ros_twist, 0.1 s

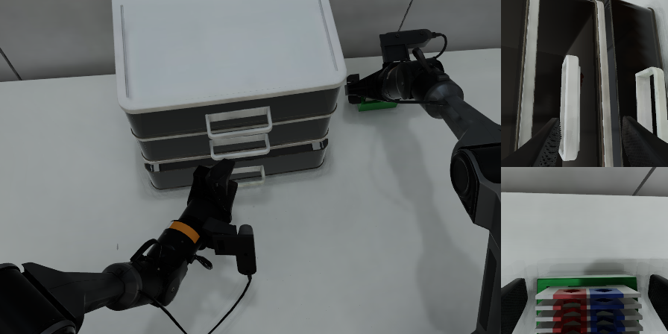R 544 -285 36, 46 2 -89, 4 -100 0, 99. L 334 27 147, 82 -49 -30, -36 -2 -93, 46. Camera 5 23 950, 39 -4 -92, -9 -100 0

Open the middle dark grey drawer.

right_twist: {linear: {x: -0.041, y: -0.002, z: 0.148}, angular: {x: 0.04, y: 0.02, z: -0.01}}
right_gripper: {position: 0.099}
left_twist: {linear: {x: 0.058, y: -0.028, z: 0.001}, angular: {x: 0.00, y: 0.00, z: 0.00}}
left_gripper: {position: 0.046}
